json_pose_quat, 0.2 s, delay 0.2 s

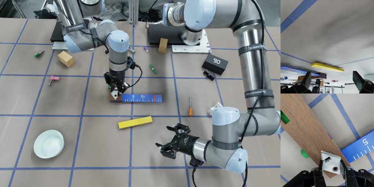R 437 -84 45, 16 -11 -98, 56 83 0, 39. L 670 130 65, -44 -62 -64, 81 -58 0, 87. Camera 891 -2 803, -51 5 -86, 1 100 5
{"right": {"position": [0.437, -0.084, 0.045], "rotation": [0.094, 0.294, 0.951, -0.027], "gripper": 0.039}, "left": {"position": [0.670, 0.130, 0.065], "rotation": [0.195, 0.807, 0.414, -0.374], "gripper": 0.087}}

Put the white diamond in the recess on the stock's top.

{"right": {"position": [0.436, -0.085, 0.045], "rotation": [0.093, 0.294, 0.951, -0.028], "gripper": 0.055}, "left": {"position": [0.670, 0.130, 0.064], "gripper": 0.088}}
